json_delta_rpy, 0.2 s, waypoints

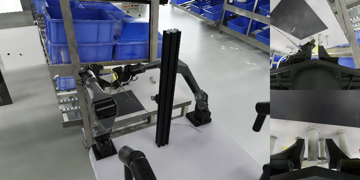R 398 77 41, 57 15 -81, -22 98 2, 36. L 228 232 179, 52 -38 -76, 58 81 0, 15. Camera -811 448 870, 77 -31 -56, -38 -93 0

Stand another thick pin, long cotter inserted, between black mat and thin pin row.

{"right": {"position": {"x": -1.6, "y": -30.4, "z": 62.1}, "rotation": {"roll": -1.1, "pitch": 0.0, "yaw": 0.4}, "grip": 0.44}, "left": {"position": {"x": 0.2, "y": -0.1, "z": -0.1}, "rotation": {"roll": 0.2, "pitch": 0.6, "yaw": -0.1}, "grip": 0.19}}
